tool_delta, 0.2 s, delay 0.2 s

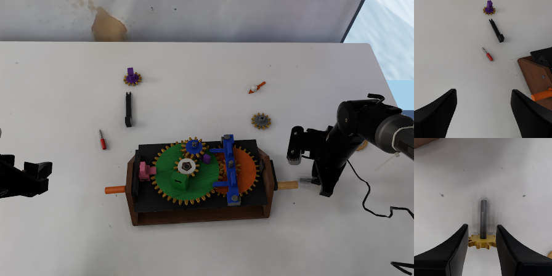R 270 623 290, 1 100 -1, 29 1 96, 32. L -311 484 236, 13 75 65, 98 0 -19, 67. Camera 683, 2 85 52, 100 -2 0

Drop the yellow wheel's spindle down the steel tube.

R499500531500497499499 L500500500500500500501
